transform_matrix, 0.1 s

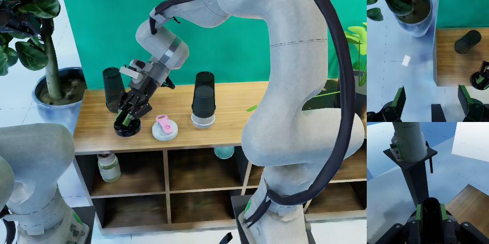R 331 128 402, -68 58 -45, 66 75 -3, 30. L 350 366 691, 50 1 -86, 3 -100 1, 88. Camera -427 -18 1092, 73 -6 -68, -8 -100 0
right matrix: -0.317 0.658 -0.683 0.331 0.317 0.752 0.578 0.128 0.894 -0.033 -0.447 0.402; gripper: 0.030
left matrix: 0.863 0.032 0.504 0.350 0.031 -0.999 0.010 0.366 0.504 0.007 -0.864 0.691; gripper: 0.088

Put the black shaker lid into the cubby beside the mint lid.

right matrix: -0.348 0.469 -0.811 0.312 0.274 0.879 0.391 0.093 0.896 -0.087 -0.435 0.413; gripper: 0.000
